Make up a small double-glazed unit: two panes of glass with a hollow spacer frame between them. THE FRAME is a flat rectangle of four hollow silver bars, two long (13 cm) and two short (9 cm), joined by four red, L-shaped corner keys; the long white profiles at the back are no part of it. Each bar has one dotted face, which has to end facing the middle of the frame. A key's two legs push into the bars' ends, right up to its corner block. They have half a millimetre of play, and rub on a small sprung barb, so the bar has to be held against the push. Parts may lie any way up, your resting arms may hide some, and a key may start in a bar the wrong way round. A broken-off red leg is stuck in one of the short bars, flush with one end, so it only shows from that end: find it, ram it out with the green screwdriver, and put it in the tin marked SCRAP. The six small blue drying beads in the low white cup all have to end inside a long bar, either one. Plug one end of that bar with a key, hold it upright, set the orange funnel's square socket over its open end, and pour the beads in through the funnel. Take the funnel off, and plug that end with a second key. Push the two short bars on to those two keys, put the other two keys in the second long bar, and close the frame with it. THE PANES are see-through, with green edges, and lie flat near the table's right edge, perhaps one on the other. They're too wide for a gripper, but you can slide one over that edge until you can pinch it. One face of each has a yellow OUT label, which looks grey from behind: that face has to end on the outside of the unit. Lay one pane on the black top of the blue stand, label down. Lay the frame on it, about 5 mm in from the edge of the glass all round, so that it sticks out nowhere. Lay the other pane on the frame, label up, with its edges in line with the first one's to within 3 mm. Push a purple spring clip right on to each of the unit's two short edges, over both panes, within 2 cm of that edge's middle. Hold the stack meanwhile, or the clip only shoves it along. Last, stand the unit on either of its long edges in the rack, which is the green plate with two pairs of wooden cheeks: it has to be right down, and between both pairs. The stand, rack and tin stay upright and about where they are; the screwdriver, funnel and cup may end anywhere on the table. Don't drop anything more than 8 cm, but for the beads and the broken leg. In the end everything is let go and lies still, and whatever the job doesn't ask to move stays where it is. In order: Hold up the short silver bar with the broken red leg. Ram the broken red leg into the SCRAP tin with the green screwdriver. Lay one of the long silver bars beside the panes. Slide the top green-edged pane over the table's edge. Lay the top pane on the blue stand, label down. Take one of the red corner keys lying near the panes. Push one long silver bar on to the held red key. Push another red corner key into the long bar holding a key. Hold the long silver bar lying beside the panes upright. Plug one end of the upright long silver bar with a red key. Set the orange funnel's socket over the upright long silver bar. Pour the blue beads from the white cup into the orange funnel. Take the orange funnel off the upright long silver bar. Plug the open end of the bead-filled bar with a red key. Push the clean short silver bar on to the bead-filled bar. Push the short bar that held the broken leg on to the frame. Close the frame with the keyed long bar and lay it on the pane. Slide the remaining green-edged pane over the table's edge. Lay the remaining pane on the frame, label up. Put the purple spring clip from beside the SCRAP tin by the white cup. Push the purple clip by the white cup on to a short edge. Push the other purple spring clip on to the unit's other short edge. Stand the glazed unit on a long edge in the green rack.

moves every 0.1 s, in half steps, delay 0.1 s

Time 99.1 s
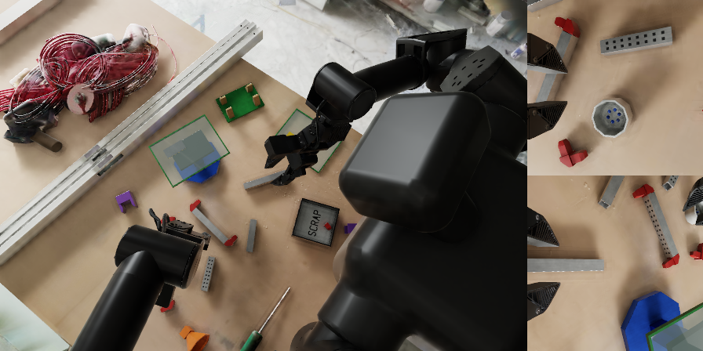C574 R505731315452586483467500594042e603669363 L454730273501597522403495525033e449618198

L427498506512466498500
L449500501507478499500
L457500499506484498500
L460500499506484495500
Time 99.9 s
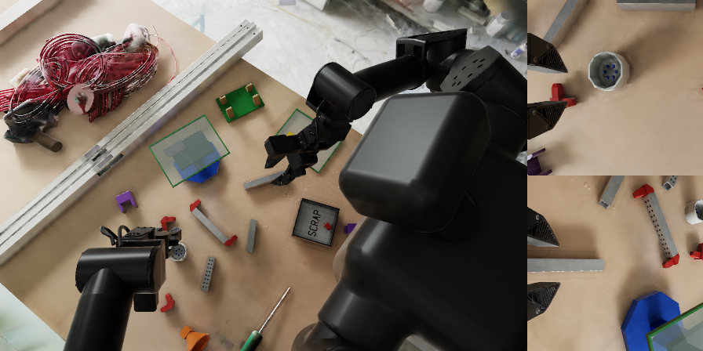C574 R505731315452586483467500594042e603669363 L436730275497595532400498497033e451620193

L486502499502496499500
L484500500503496500500
L483500498503496500500
L483498498502496499500
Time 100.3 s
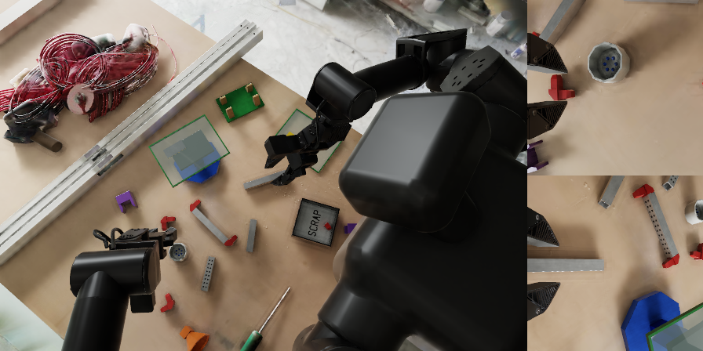C574 R505731316452586483467500594042e603669363 L434731275497595533400499494033e452621193

L483498498502494499500
L484498500
L491500502
L496500501
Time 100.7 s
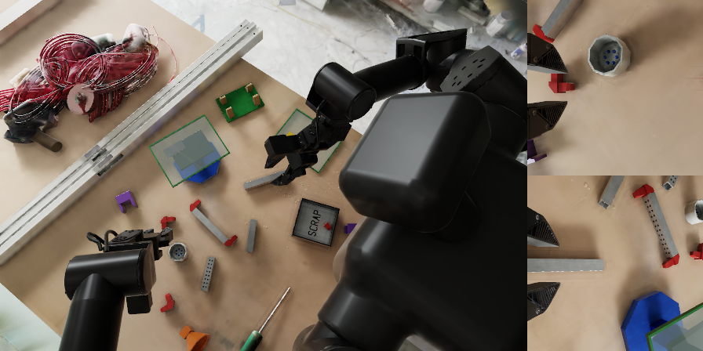C574 R505731316452586483467500594042e603669363 L431731274497594533400500491033e452621192

hold
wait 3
R494510499 L498508504
R489518496 L499518508502500499500
R484530493 L502532512
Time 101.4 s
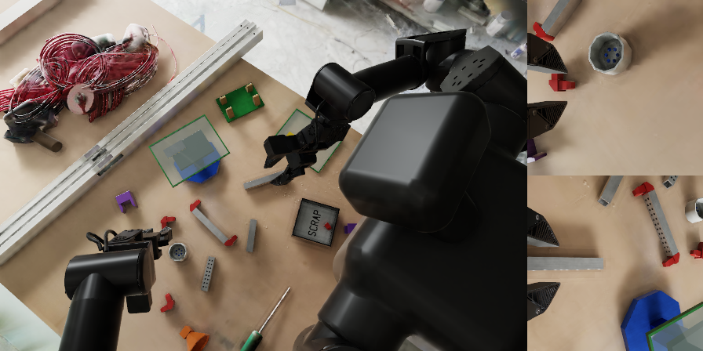C574 R504732316452586484467499594042e603669363 L430732275497594534400500491033e451621193

R478538490 L505542512
R484536490 L506540508
R490528491 L505532506
R493516495 L503520503
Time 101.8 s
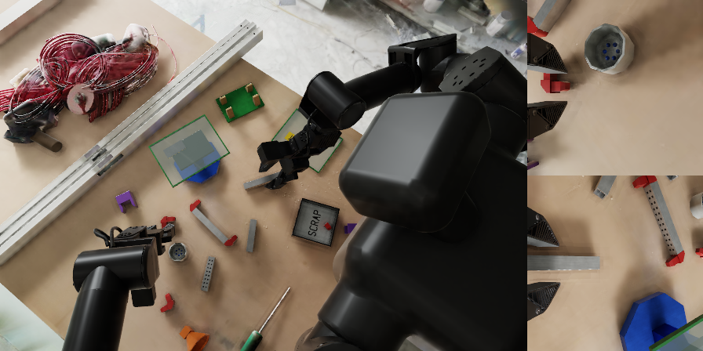C574 R500739315452586484467499594042e600671361 L430738278497594535400500491033e450624197

R496508495 L501512502
R497504497502500499460 L502506499500500500466
R500502497502500499460e491496505 L500504497500500500466
R500500497500500500467e495494507 L500502497500500500474
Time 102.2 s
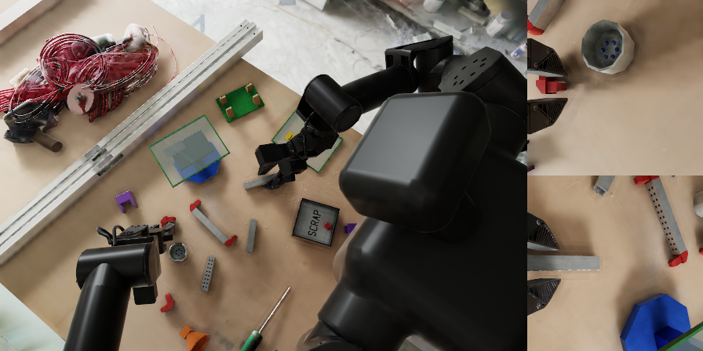C574 R500740314452586484467499594025e599672361 L430740279497594535400500491019e450625198

R501502502500500500483 L502502496500500500488
R503502503500500500483 L502502496500500500488
R501502502500500500483 L502502496500498500488
R501484502 L500484497
